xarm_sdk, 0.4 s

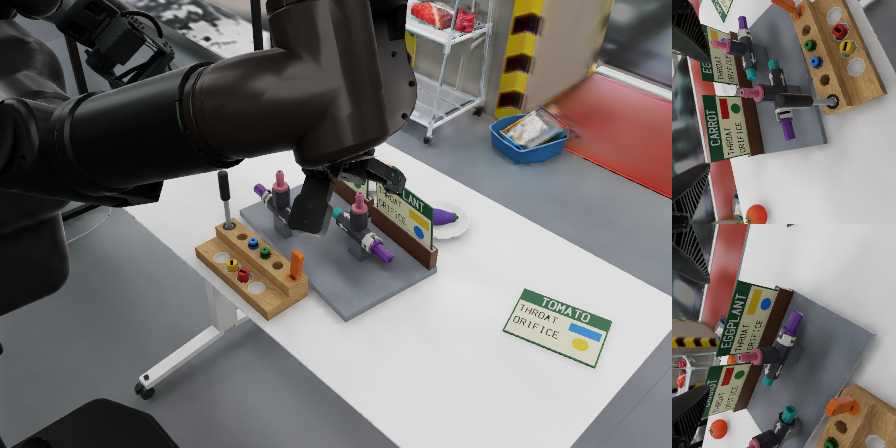R 456 -201 243, 58 24 -78, -39 92 -1, 96. L 389 69 249, 60 -22 -77, 38 93 3, 96. Camera -183 -805 890, 53 56 -64, 73 -69 1
right.set_servo_cartesian([456.1, -200.6, 242.8, -179.1, 38.8, -156.5])
right.set_gripper_position(850)
left.set_servo_cartesian([389.0, 69.0, 248.8, 177.7, 39.9, 156.4])
left.set_gripper_position(849)

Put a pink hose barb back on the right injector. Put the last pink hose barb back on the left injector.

right.set_servo_cartesian([455.0, -202.3, 247.6, -179.6, 39.2, -157.0])
right.set_gripper_position(847)
left.set_servo_cartesian([389.2, 71.3, 253.5, 177.6, 40.2, 156.2])
left.set_gripper_position(850)
